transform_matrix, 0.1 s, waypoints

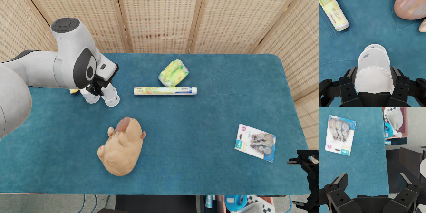R 311 -329 305, 1 0 -100, -100 0 -1, 85. L 610 282 130, 0 0 -100, -94 34 0, 57. Camera 295 13 768, 37 4 -93, 11 -99 0
right matrix: -0.004 -1.000 0.008 0.311 -1.000 0.004 -0.003 -0.329 0.003 -0.008 -1.000 0.305; gripper: 0.085
left matrix: -0.344 -0.939 0.001 0.610 -0.939 0.344 -0.002 0.282 0.002 -0.002 -1.000 0.130; gripper: 0.057

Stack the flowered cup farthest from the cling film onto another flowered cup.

right matrix: -0.001 -1.000 -0.004 0.310 -1.000 0.001 0.002 -0.329 -0.002 0.004 -1.000 0.305
left matrix: -0.335 -0.942 -0.002 0.609 -0.942 0.335 0.006 0.284 -0.005 0.003 -1.000 0.090
